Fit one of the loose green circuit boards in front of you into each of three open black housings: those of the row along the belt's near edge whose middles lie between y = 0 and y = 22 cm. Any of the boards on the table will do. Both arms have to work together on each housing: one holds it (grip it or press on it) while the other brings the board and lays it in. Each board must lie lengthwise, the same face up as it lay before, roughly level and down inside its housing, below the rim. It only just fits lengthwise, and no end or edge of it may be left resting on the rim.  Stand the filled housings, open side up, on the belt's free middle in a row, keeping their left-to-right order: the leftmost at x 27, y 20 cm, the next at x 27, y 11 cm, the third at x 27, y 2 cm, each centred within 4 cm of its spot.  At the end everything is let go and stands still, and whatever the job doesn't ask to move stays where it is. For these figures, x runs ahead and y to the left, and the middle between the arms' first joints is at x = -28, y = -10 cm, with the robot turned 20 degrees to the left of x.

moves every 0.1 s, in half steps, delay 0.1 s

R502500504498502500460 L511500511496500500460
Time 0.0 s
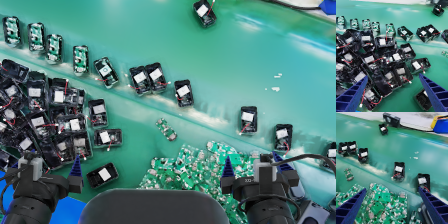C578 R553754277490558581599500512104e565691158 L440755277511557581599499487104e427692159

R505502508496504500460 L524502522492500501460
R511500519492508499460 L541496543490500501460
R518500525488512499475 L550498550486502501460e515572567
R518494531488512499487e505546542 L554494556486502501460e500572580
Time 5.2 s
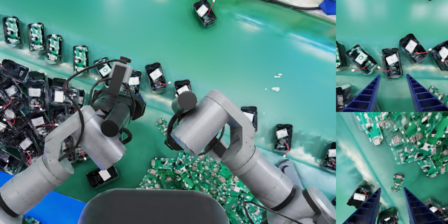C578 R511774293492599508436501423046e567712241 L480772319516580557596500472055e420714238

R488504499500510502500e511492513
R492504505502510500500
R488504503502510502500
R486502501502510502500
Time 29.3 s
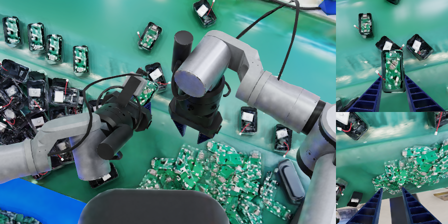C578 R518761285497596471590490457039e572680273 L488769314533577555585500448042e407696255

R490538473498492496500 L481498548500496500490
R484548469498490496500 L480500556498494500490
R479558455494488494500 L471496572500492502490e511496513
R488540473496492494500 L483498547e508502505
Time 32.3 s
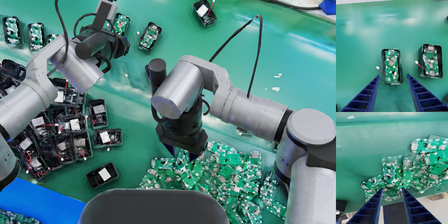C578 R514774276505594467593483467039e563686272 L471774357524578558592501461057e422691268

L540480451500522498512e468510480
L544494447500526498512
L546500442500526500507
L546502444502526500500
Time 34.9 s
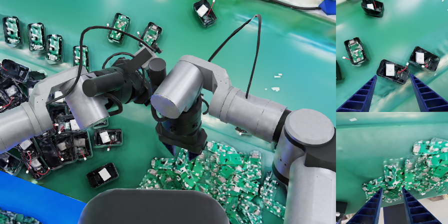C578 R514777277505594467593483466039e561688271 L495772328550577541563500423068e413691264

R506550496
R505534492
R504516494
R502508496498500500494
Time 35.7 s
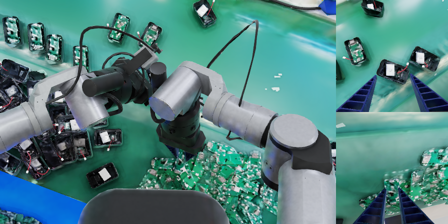C578 R514785277506594467592482466025e557691270 L495772328550577541563500423068e413691264

R502502496498500500476
R502502496500500500476
R502502496 L500500500500494500500
R502502496 L500500500500488500500
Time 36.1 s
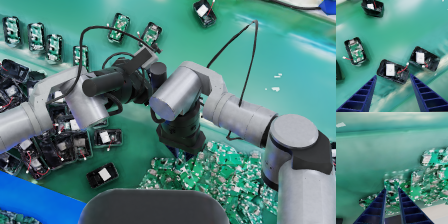C578 R514785277506594467592483466025e557690270 L494772329549577542565501424068e413692263

R496492502 L508502495500478498500
R489482509 L510502495500470498500
R497456516500502500490 L511502491498468498500
R508436521500504502490 L510500493498470498500
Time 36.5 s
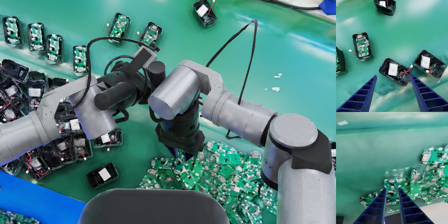C578 R514782277506594466592482466025e558690270 L494772329541577550577501436068e415696261

R514442521502504504490 L510500495500478498500
R522454528502506506490 L508500495500478500500
R537458537503508508490 L506500496500476500500
R545458545505510508490 L510500495500476498500
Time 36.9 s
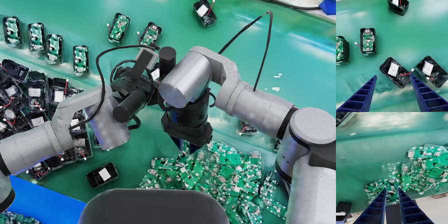C578 R519771283501594466591485461025e566684272 L495772329530576557588501453068e421702258

R543462543503510508490 L506502496500476498500
R545464545503512508490 L506502496498474498500
R548464549503512508490 L502502498498474500500
R550464546505512508490 L504512502500476500500
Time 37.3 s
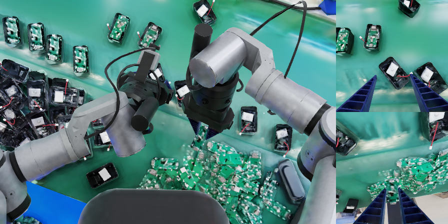C578 R528765291493594468588491454025e575680271 L496772329519577561595501469068e427706255

R550464546505512508490 L504524504500478498500e541518487
R543468543503512508490 L502528502498482500500
R535476534502510506490 L501542508498490500500
R528478530502508504490 L501558514
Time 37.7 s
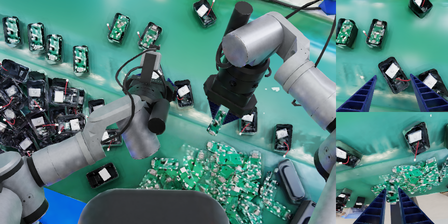C578 R536759298486594470585496448025e580676271 L497777330513576563598500480068e433708254

R515484517 L484540497
R505492510 L472514478
R498496502 L468506470
R498496502 L474504474
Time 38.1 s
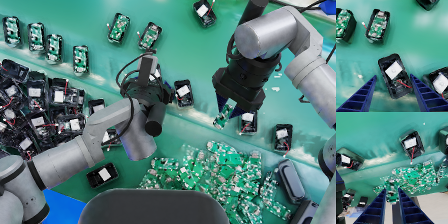C578 R539758301484594471584497445025e581675270 L493783329512576563598500481068e433709252

R498496502 L487502485500500500460
R498496502 L496500494500500500460e490496503
R498496502 L502500498500500500460e496496506
L502498500500500500460
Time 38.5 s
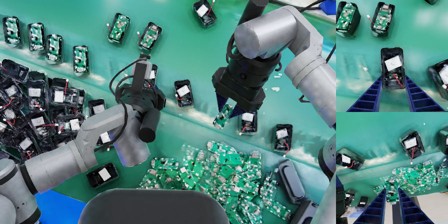C578 R539757301484594471584498445025e581675271 L491783326512577563598501480042e429710251

L502500498500498500460
L500500500500498500460
L502484498
L500468500
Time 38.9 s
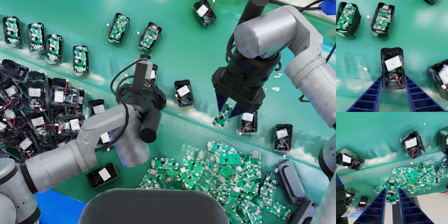C578 R539757301484595471584498445025e581675271 L491782326511577563598501481042e429709251

L512446493502506498490
L521434486502510498490
L519452489502506500490
L533476480502512500490
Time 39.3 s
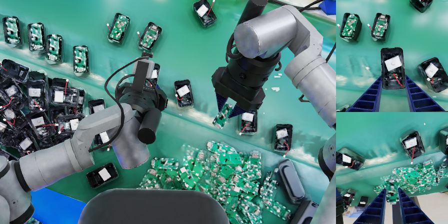C578 R539757301484595471584498445025e581675271 L493772324514576563597500477042e426708252

Re504490502 L547490460500522500490
Re504488502 L559492452500526498490
R488504507 L557494452500524500490
R473506510502502502490 L556496450500524500490
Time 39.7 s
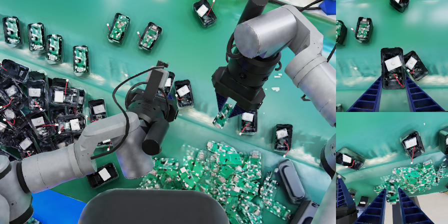C578 R538757302484595471584497445025e580674271 L503771316524576560593501462042e427708252

R467506512 L557494452500524500490
R480504507 L536496471500514500490
R473504510500502502490 L528496478500510498490
R467508514 L528496478500512500490
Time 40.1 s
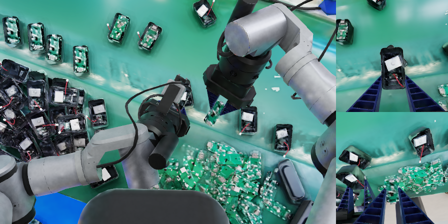C578 R533758303483595472583499444025e576675273 L511770309531576557588501452042e428709252

R465508515500502502490 L530496476500512500490
R473506512 L525496482500510500490
R479504510502502502490 L519498485500508500490
R483504509 L517496487500506498490
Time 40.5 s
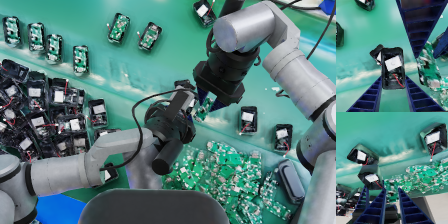C578 R527759305481594473583500444025e572676274 L515770305534577554584501446042e429709252

R486504507 L515496489500506498490
R486502507500502500490 L513498491
R488502507 L511498491500504500490
R488504505 L511498491
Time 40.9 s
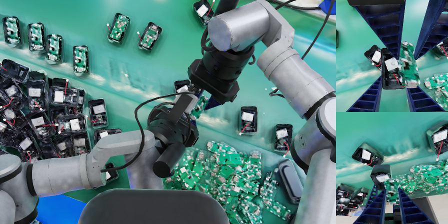C578 R524760307481594473582500443025e569676275 L517770303536577553582500443042e430709253

R488504505 L510498493500504500490
R492502505 L510498493
R496500504 L506498496
L504498498
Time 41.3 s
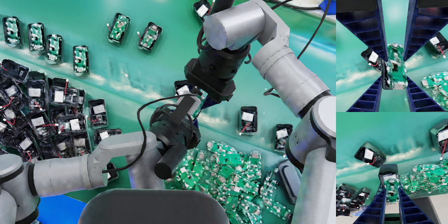C578 R522760307481594473582500443025e567676276 L518770302537577552582500442042e430709253

L504498500
hold
hold
hold
hold
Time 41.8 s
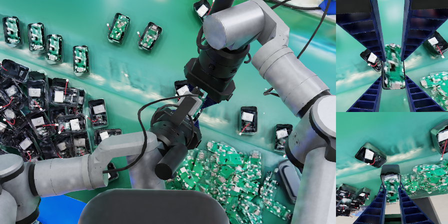C578 R522760307481594473582500443025e567676276 L519769302538577552581500442042e430709253

hold
R496510494498500498508
R491520487496500494500
R493524490496498494500
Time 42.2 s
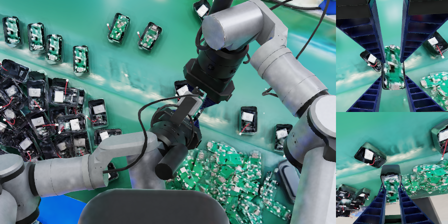C578 R522761307482594472582499443025e566676276 L519769302537577552581500442042e431709253

R500520498
R506510506
R507504510
R504500506498500500514
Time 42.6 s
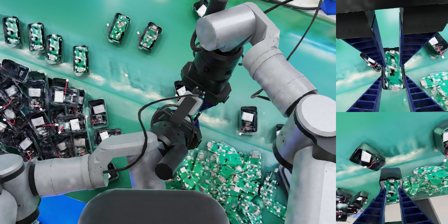C578 R522764307484594471582497443025e562677276 L519769302537577552581500442042e431709253

R502500500498500500505
hold
hold
hold
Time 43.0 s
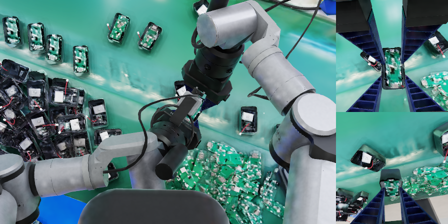C578 R522764307484594470582497443031e561677277 L519770302537577552581500442042e431709253

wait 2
R502484500
R504466500
R532446496
R556436494
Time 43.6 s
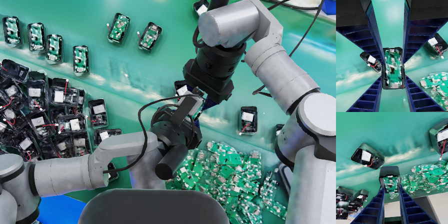C578 R524758307484594470582496443030e565675276 L519769302538576552581500442042e431709253

R556450494
R535464491
R516482493
R506494498
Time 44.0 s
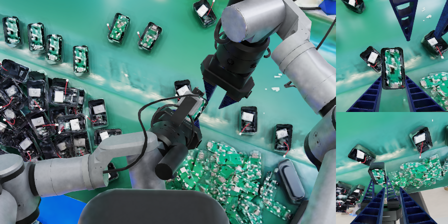C578 R532751306484594471582497443030e574671275 L519769302538576552581500442042e431709253

hold
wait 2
R519482491 L495500518
R539468485 L493500537
R543466487 L488498561502496500490
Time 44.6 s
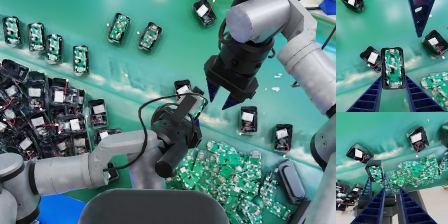C578 R535749305484594470582496443030e577670274 L519770304538577552581499442042e431708254

R531472488 L485500573502494502490
R529474488 L486500577500494502490
R520484493 L494498549
R506494498e510482499 L494498551502496500490
